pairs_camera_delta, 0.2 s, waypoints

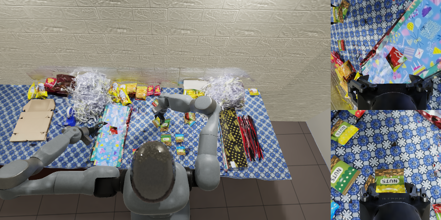R -61 98 1391, -21 55 81, -56 -75 36, 70. L -461 136 1266, 30 -5 95, -64 73 24, 101. Camera 1339, 1 -48 -88

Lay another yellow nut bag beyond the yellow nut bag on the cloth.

R: position x=-15 y=+25 z=-13 rotation rx=-0.9 ry=-5.5 rz=-7.8 grip=-5 | L: position x=+0 y=+0 z=+0 grip=+1
